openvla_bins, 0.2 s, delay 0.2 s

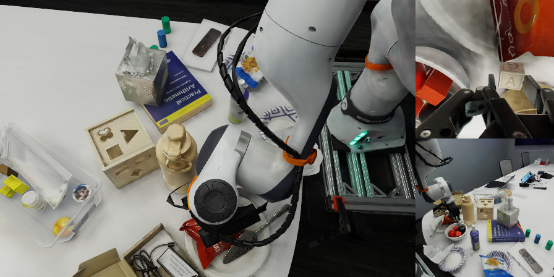R 1 140 830, -3 12 99, -91 41 -8, 40. Camera 848, 0 -46 -89

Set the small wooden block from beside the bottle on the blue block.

128 128 128 128 128 128 115
